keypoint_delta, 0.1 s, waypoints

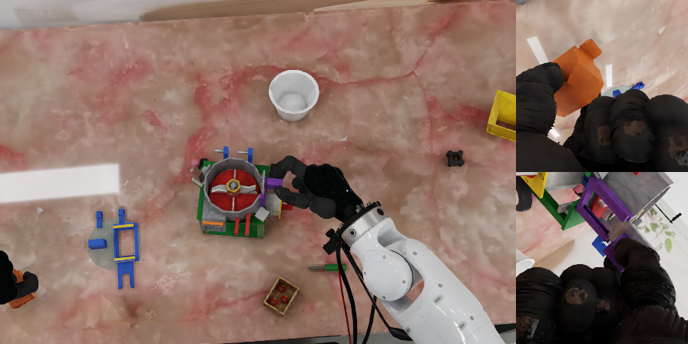R 32 1023 358, -99 13 5, -5 0 -100, 9, tips 19 -135 193, 12 -158 193, 8 -122 129, 21 -120 123, 32 -118 111. L -444 1140 206, 5 100 -7, 80 0 59, 38, tips -12 118 190, -12 171 193, -1 122 126, 9 123 120, 18 125 100. Camera 1214, 0 94 35, 100 0 0

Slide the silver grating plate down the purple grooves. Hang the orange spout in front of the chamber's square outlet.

R500512500500501490501501508t500500500i500500500 L501501500491500495506500506t500500500i500500500m500500500r500500500
